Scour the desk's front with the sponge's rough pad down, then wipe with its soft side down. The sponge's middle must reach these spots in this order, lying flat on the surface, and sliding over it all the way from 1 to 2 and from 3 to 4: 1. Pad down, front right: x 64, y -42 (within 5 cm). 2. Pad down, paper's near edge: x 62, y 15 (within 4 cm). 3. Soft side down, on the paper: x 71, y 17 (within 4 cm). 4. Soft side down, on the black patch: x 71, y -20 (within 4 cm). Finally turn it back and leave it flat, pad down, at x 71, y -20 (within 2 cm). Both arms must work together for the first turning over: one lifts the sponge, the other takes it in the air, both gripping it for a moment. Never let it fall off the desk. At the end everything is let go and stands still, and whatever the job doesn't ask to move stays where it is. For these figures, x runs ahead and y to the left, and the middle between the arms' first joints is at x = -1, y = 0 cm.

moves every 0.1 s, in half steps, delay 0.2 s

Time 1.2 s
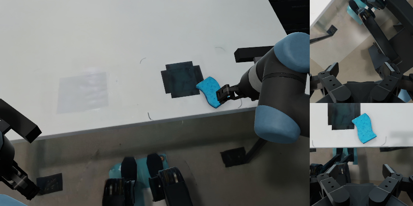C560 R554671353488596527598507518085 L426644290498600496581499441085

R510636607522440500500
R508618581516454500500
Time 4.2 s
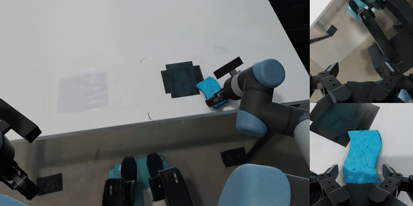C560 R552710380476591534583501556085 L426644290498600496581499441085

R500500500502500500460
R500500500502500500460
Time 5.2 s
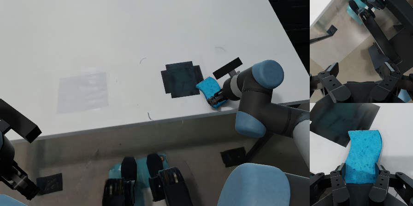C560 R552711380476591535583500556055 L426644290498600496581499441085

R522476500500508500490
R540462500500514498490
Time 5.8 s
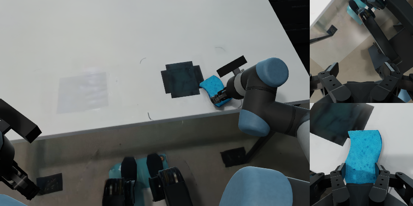C560 R556708380478591535586501551055 L426644290498600496581499441085

R653512499496540498490
R641526498496540498490
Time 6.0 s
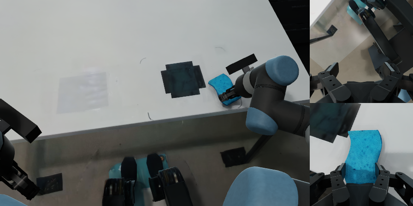C560 R563706380481591536589501545055 L426644290498600496581499441085

R607530498498532500490
R576530499498524500490
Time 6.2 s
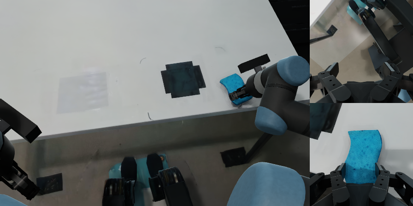C560 R573706379485592537593501538055 L426644290498600496581499441085

R546526500500516500490
R526522501500508500490
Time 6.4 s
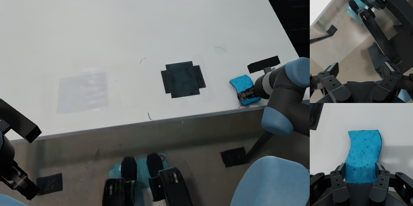C560 R580708379488592537595501531055 L426644290498600496581499441085

R514520499
R508516499
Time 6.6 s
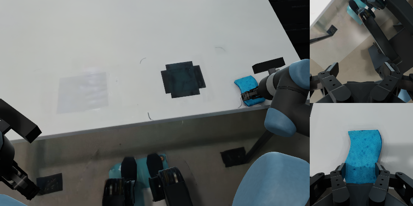C560 R583709379489592537596501527055 L426644290498600496581499441085

R504514498
R504510500
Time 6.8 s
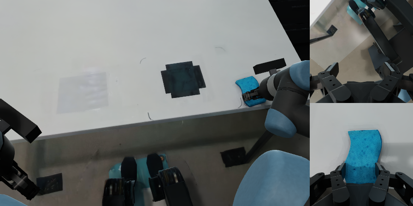C560 R584710379489592538596500526055 L426644290498600496581499441085

R502508500
R502508500
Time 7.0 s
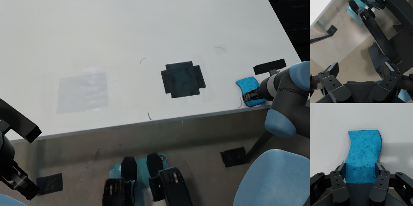C560 R584711379489592538597500526055 L426644290498600496581499441085

R502506498
R502506498
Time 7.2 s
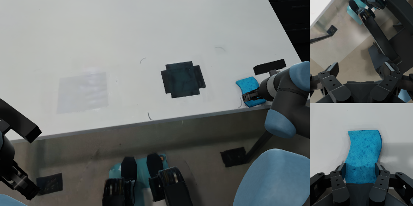C560 R584711379489592538597500526055 L426644290498600496581499441085

R502504498
R502504498
hold
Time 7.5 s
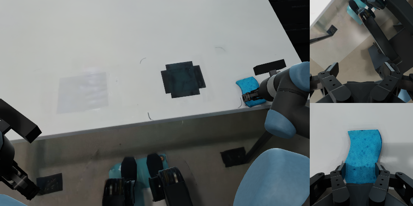C560 R584711380489592538597500526055 L426644290498600496581499441085

hold
R496502498
R490502497
R468502495
R444502493498502500490
R405502487
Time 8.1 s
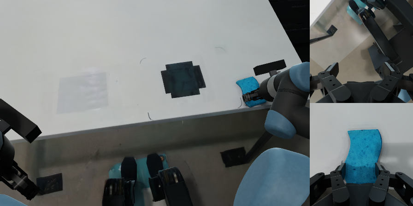C560 R584711380490592538597500526055 L426644290498600496581499441085

R371502483498504500490
R341502479
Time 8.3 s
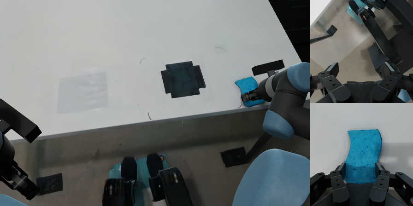C560 R582711379490592538597500526055 L426644290498600496581499441085

R324502475498506502490
R312504472498506502490
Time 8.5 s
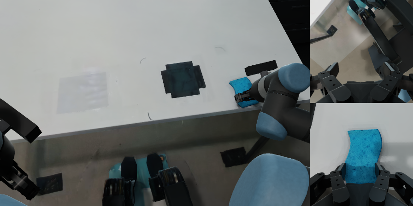C560 R576711379490592538597500525055 L426644290498600496581499441085

R306504471498506502490
R304504471498508502490
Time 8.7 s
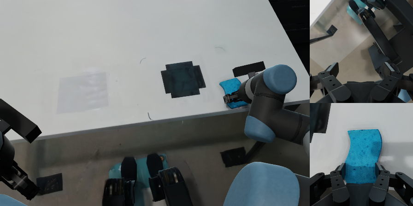C560 R566711378491592538597500524055 L426644290498600496581499441085

R302504471498508500490
R302502471498508500490
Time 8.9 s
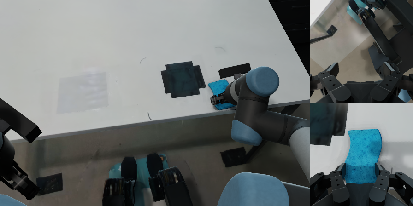C560 R555711377491592538598500522055 L426644290498600496581499441085

R302502469498508500490
R302502469500506500490
